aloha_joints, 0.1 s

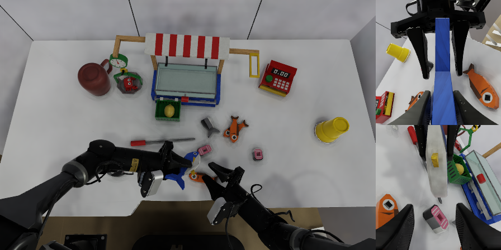R joints 62 88 -9 23 -57 -55, 208 -62 79, 69 64 -34, 64 -34 69, 41. L joints -24 97 -43 92 -58 11, 220 5 105, -7 -91 -40, -56 37 -74, 20. Camera 127 2 757, 31 -1 -95, -2 -100 0
[-0.416, 1.698, -0.753, 1.599, -1.013, 0.193, 0.20, 1.075, 1.543, -0.162, 0.407, -0.991, -0.955, 0.41]

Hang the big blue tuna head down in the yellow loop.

[-0.406, 1.706, -0.739, 1.593, -1.037, 0.167, 0.15, 1.119, 1.605, -0.205, 0.483, -1.030, -0.977, 0.40]
